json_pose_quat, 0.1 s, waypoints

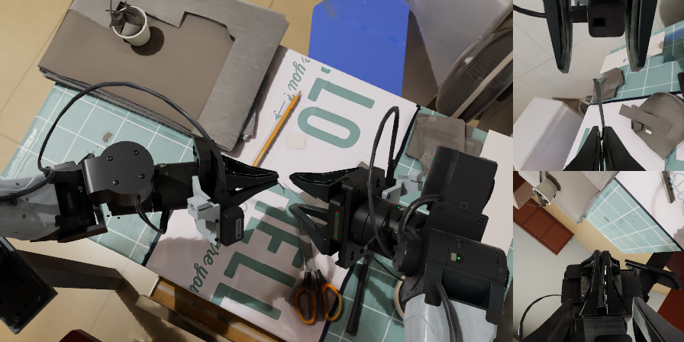R 364 29 198, -19 82 -53, -58 -53 -62, 39. L 355 76 164, 76 -62 -19, -58 -52 -63, 5. Camera 239 -16 826, 17 16 -97, 69 -73 0
{"right": {"position": [0.364, 0.029, 0.198], "rotation": [0.427, -0.845, 0.226, 0.229], "gripper": 0.039}, "left": {"position": [0.355, 0.076, 0.164], "rotation": [0.003, -0.596, 0.488, -0.638], "gripper": 0.005}}

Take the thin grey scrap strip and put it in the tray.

{"right": {"position": [0.363, 0.047, 0.183], "rotation": [0.429, -0.844, 0.227, 0.228]}, "left": {"position": [0.355, 0.077, 0.164], "rotation": [0.006, -0.597, 0.486, -0.638], "gripper": 0.003}}
